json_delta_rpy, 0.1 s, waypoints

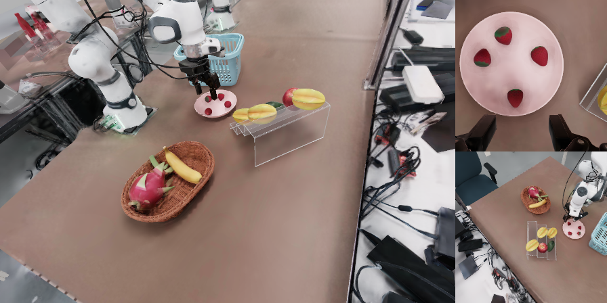R 366 123 119, 0 -1 -100, 98 -22 0, 63. Camera 880 -591 706, -38 57 -73, 90 41 -15

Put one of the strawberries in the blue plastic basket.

{"arm": {"position": {"x": -10.9, "y": 7.0, "z": -22.6}, "rotation": {"roll": -0.1, "pitch": 0.1, "yaw": 3.0}}}
